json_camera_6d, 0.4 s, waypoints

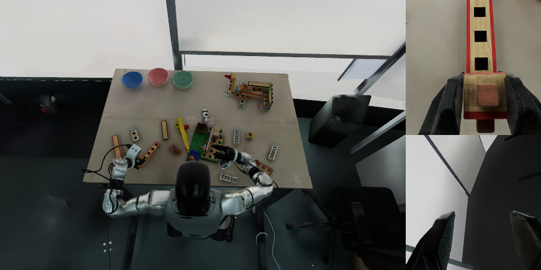R 57 70 1059, -92 -29 -28, 4 61 -79, 52. L -314 121 1140, 35 -9 93, 84 47 -27, 31. Camera 1139, 2 -48 -88
{"right": {"position": [0.057, 0.070, 1.059], "rotation": [-0.398, 0.736, 0.548, 0.044, 0.612, -0.789], "gripper": 0.052}, "left": {"position": [-0.314, 0.121, 1.140], "rotation": [0.412, -0.879, -0.239, 0.842, 0.468, -0.268], "gripper": 0.031}}

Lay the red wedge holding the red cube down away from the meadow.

{"right": {"position": [0.057, 0.070, 1.059], "rotation": [-0.398, 0.736, 0.548, 0.045, 0.613, -0.789], "gripper": 0.054}, "left": {"position": [-0.320, 0.130, 1.153], "rotation": [0.416, -0.881, -0.224, 0.848, 0.465, -0.255], "gripper": 0.000}}
